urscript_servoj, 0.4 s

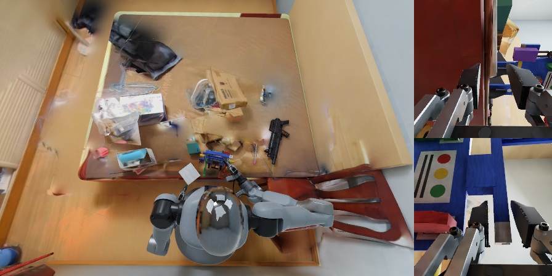R joints -47 22 -57 116 -48 -25 43, 314 -65 299, 73 68 0, 0 -1 100, 28. L joints 96 -80 -25 -46 -83 5 79, 142 200 1, 95 -30 -1, 1 0 100, 32. Camera 68 44 1454, 32 2 -95, 8 -100 1
servoj([-0.8241, 0.3804, -0.9970, 2.0318, -0.8424, -0.4353, 0.7496]) # right
rq_move(183) # right
servoj([1.6762, -1.3989, -0.4444, -0.8073, -1.4522, 0.0859, 1.3755]) # left
rq_move(171) # left

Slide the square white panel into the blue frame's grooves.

servoj([1.6554, -1.3735, -0.3602, -0.8634, -1.5387, 0.0525, 1.3079]) # left
rq_move(173) # left
